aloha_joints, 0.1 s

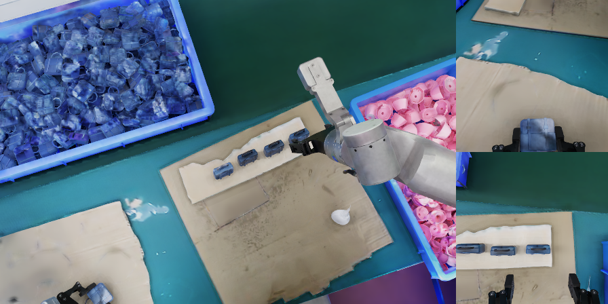R joints 33 57 -47 -121 123 43 -73, 399 -211 137, 42 5 -91, 12 -99 1, 63. L joints -61 90 121 -99 -44 -29 -28, 242 279 31, 31 -74 -59, -92 -39 1, 40. Camera 159 35 1098, 26 -8 -96, -30 -95 0
[-1.062, 1.571, 2.105, -1.730, -0.766, -0.502, -0.483, 0.57, 0.576, 0.997, -0.827, -2.117, 2.149, 0.749, -1.275, 0.90]

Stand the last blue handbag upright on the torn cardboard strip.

[-1.122, 1.625, 2.038, -1.866, -0.627, -0.356, -0.479, 0.43, 0.576, 0.997, -0.827, -2.117, 2.149, 0.749, -1.275, 0.92]
